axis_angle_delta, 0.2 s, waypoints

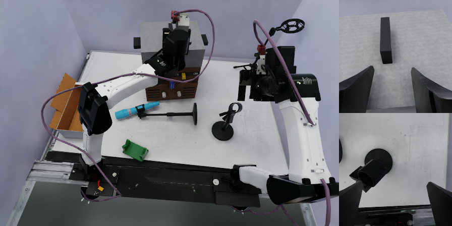R 252 -305 313, 66 -9 -75, -3 -99 10, 86. L 475 1 363, 100 9 -4, 9 -100 -3, 48. Camera -188 -13 849, 53 2 -85, 7 -100 2

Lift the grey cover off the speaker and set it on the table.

right position: 0.0 0.0 0.0
left position: 2.9 0.9 -0.2; rotation: -0.36 -0.31 0.88 3.0; gripper: 4.8
